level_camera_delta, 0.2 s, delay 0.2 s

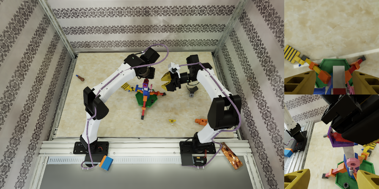R 102 716 470, -94 34 -3, 8 31 95, 57. L 7 731 545, 14 87 48, 98 -3 -22, 45. Camera 966, -2 87 49, 100 2 0

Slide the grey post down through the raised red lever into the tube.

R500500500500500500501 L497464480501501498501
